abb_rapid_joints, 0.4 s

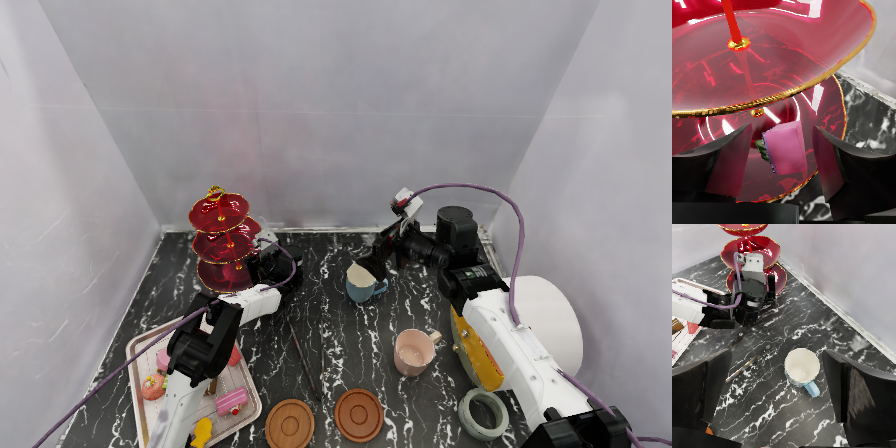R joints 12 88 81 -9 -40 -10, 424 -114 311, 60 77 -22, 79 -62 -1, 94. L joints -24 141 97 22 -68 -22, 581 206 61, 71 70 -13, 70 -71 2, 60. Camera -52 -33 857, 70 0 -71, 0 -100 0
T_ROB_R: MoveAbsJ [12.0,88.1,81.1,-9.1,-39.8,-9.9], vmax, fine, tool0;
T_ROB_R: g_MoveTo 93.6;
T_ROB_L: MoveAbsJ [-24.1,141.0,96.7,22.2,-67.7,-21.7], vmax, fine, tool0;
T_ROB_L: g_MoveTo 60.2;

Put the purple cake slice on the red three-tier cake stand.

T_ROB_R: g_MoveTo 94.0;
T_ROB_L: MoveAbsJ [-24.1,141.5,97.1,19.8,-68.3,-22.7], vmax, fine, tool0;
T_ROB_L: g_MoveTo 60.1;
